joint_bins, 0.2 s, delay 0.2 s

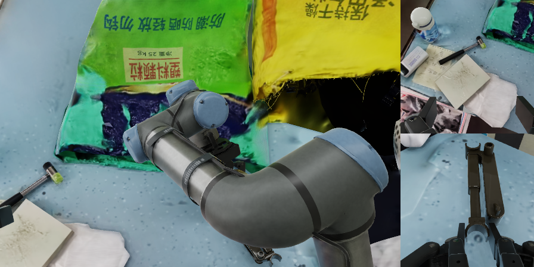R joints -73 -122 -93 -104 89 178, 438 -218 64, -71 -22 -67, -31 95 1, 28. L joints -46 -53 -111 -84 69 41, 378 267 435, 50 0 -86, -2 -100 -1, 87. Camera -9 -7 1196, 50 -14 -85, -27 -96 0

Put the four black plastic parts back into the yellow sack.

132 140 110 145 92 89 1 128 128 128 128 128 128 254
